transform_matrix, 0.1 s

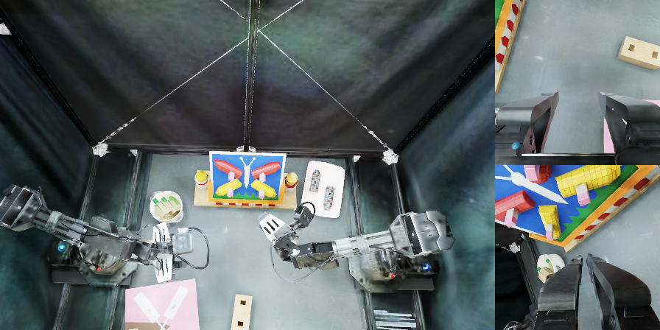R 99 -52 205, 69 34 -63, -37 -58 -72, 4. L -29 172 246, 11 -53 -84, -98 -21 0, 41. Camera -217 18 1244, 43 -2 -90, 2 -100 3
right matrix: 0.615 -0.372 0.695 0.099 -0.739 -0.580 0.344 -0.052 0.275 -0.725 -0.632 0.205; gripper: 0.004
left matrix: 0.171 -0.979 0.115 -0.029 -0.823 -0.206 -0.530 0.172 0.542 -0.004 -0.840 0.246; gripper: 0.041

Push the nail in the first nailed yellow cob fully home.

right matrix: 0.614 -0.371 0.696 0.121 -0.738 -0.583 0.340 -0.055 0.280 -0.723 -0.632 0.188; gripper: 0.000
left matrix: 0.165 -0.980 0.110 -0.031 -0.814 -0.199 -0.546 0.166 0.557 0.000 -0.831 0.251; gripper: 0.042
